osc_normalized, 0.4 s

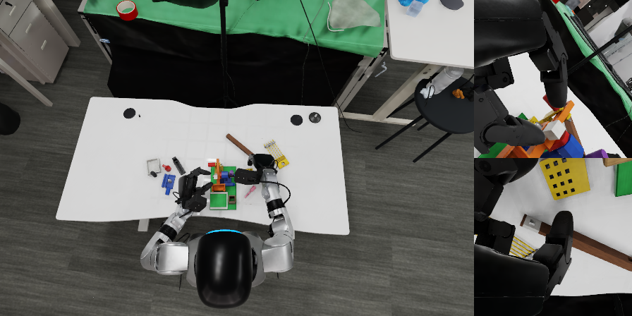R 338 -99 38, -7 25 -97, 97 25 -1, 52, tips 1 54 135, -1 116 130, -42 45 65. L 285 74 116, 41 -78 -48, -87 -17 -47, 28, tips 14 -66 127, 12 -102 132, -36 -43 61. Camera -3 -33 1091, 36 0 -93, -2 -100 0

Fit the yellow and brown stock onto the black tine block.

[-0.006, 0.033, -0.126, 0.001, -0.006, 0.001, -0.18, 0.000, 0.000, 0.000, 0.000, 0.000, 0.000, 0.000, 0.000, 0.000, 0.000, 0.000, 0.000, 0.000, 0.000, 0.000, 0.30, 0.000, 0.000, 0.000, 0.000, 0.000, 0.000, 0.000, 0.000, 0.000]
